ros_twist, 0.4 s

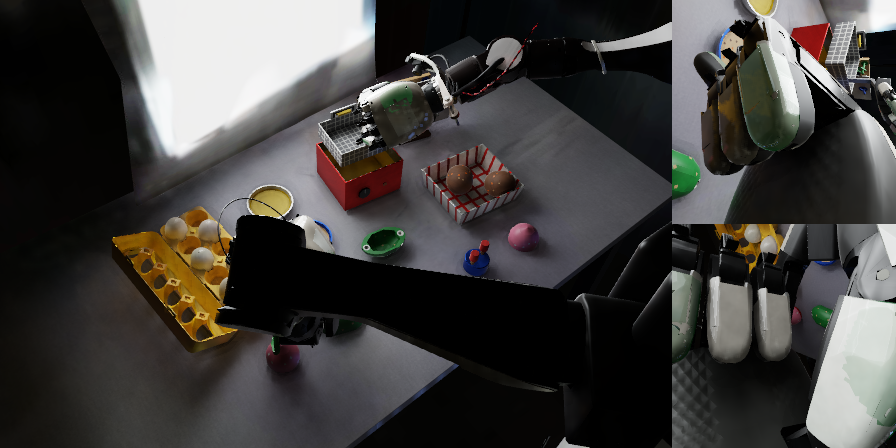R 506 -14 191, 33 -1 -95, -3 -100 0, 17, tips 37 92 76, 40 49 81, 23 72 13, 39 70 1, 56 70 -11. L 397 265 84, 26 21 -94, 62 -79 -1, 61, tips 22 -117 78, 20 -29 82, 15 -74 14, 32 -74 2, 48 -75 -9. Camera -154 505 959, 52 -34 -78, -55 -84 0

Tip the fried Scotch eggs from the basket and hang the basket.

right_twist: {linear: {x: 0.001, y: -0.002, z: -0.003}, angular: {x: 0.00, y: 0.00, z: -0.01}}
right_gripper: {position: 0.000}
right_thumb: {thumb_x: 0.000, thumb_y: 0.000, thumb_z: 0.000}
right_index: {index_x: 0.000, index_y: 0.000, index_z: 0.000}
right_middle: {middle_x: 0.000, middle_y: 0.000, middle_z: 0.000}
right_ring: {ring_x: 0.000, ring_y: 0.000, ring_z: 0.000}
right_little: {little_x: 0.000, little_y: 0.000, little_z: 0.000}
left_twist: {linear: {x: 0.000, y: 0.000, z: 0.000}, angular: {x: 0.00, y: 0.00, z: 0.00}}
left_gripper: {position: 0.058}
left_thumb: {thumb_x: 0.000, thumb_y: 0.000, thumb_z: 0.000}
left_index: {index_x: 0.000, index_y: 0.000, index_z: 0.000}
left_middle: {middle_x: 0.000, middle_y: 0.000, middle_z: 0.000}
left_ring: {ring_x: 0.000, ring_y: 0.000, ring_z: 0.000}
left_little: {little_x: 0.000, little_y: 0.000, little_z: 0.000}
